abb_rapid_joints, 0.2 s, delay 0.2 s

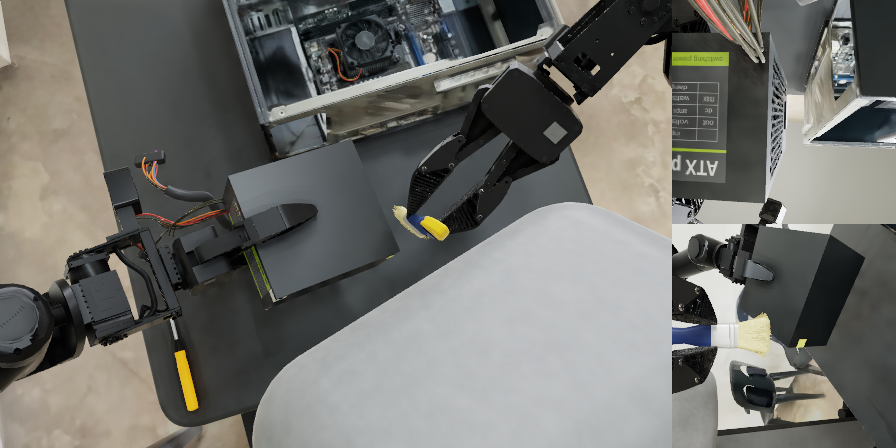R joints 42 -122 -19 -126 129 26 -44, 235 -73 319, -38 74 -56, -83 -54 -14, 20. L joints -42 71 -81 -115 130 25 -16, 292 30 190, 14 -95 -27, 2 -27 96, 89. Camera 154 41 883, 18 -5 -98, -29 -96 0
T_ROB_R: MoveAbsJ [41.6,-122.1,-19.4,-125.6,129.0,25.6,-44.3], vmax, fine, tool0;
T_ROB_R: g_MoveTo 19.9;
T_ROB_L: MoveAbsJ [-41.9,70.6,-80.5,-115.3,129.6,25.3,-15.6], vmax, fine, tool0;
T_ROB_L: g_MoveTo 89.0;

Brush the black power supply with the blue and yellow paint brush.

T_ROB_R: MoveAbsJ [41.9,-122.0,-19.3,-125.6,129.1,25.6,-44.1], vmax, fine, tool0;
T_ROB_R: g_MoveTo 0.0;
T_ROB_L: MoveAbsJ [-41.9,70.6,-80.7,-115.2,129.4,25.3,-15.3], vmax, fine, tool0;
T_ROB_L: g_MoveTo 48.5;
